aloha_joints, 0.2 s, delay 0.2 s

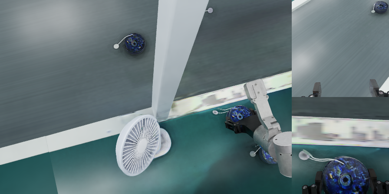R joints 10 69 -53 -117 73 31 -25, 340 -232 42, 46 20 -86, 41 -91 0, 64. L joints 44 20 -58 -118 -14 27 -68, 259 425 210, 74 -32 -58, -40 -92 -1, 71. Camera 154 24 1054, 22 2 -98, 7 -100 0
[0.775, 0.355, -1.017, -2.060, -0.249, 0.468, -1.192, 1.00, 0.179, 1.212, -0.923, -2.047, 1.282, 0.548, -0.435, 0.91]

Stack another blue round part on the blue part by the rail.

[0.775, 0.355, -1.017, -2.060, -0.249, 0.468, -1.192, 1.00, 0.178, 1.210, -0.928, -2.046, 1.271, 0.546, -0.427, 1.00]
